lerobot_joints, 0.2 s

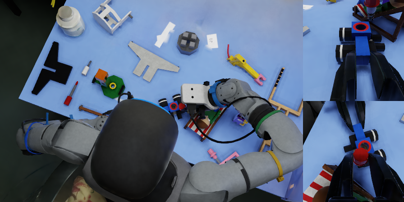R joints -74 -60 88 -8 41 2 51, 199 -46 84, -29 59 -76, 92 39 -4, 19. L joints 7 51 -52 -15 -17 -16 6, 166 18 32, 61 -75 -27, -78 -63 0, 16. Camera -14 -32 1008, 20 8 -98, 36 -93 0
{"right_j1.pos": -73.8, "right_j2.pos": -60.1, "right_j3.pos": 88.1, "right_j4.pos": -8.0, "right_j5.pos": 41.2, "right_j6.pos": 2.2, "right_j7.pos": 50.8, "right_grip.pos": 23, "left_j1.pos": 6.7, "left_j2.pos": 50.6, "left_j3.pos": -52.5, "left_j4.pos": -15.0, "left_j5.pos": -17.3, "left_j6.pos": -15.6, "left_j7.pos": 5.6, "left_grip.pos": 19}

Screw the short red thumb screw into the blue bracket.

{"right_j1.pos": -73.9, "right_j2.pos": -60.5, "right_j3.pos": 87.1, "right_j4.pos": -8.9, "right_j5.pos": 41.9, "right_j6.pos": 2.1, "right_j7.pos": 50.4, "right_grip.pos": 0, "left_j1.pos": 6.7, "left_j2.pos": 50.6, "left_j3.pos": -52.5, "left_j4.pos": -15.0, "left_j5.pos": -17.3, "left_j6.pos": -15.6, "left_j7.pos": 5.6, "left_grip.pos": 0}
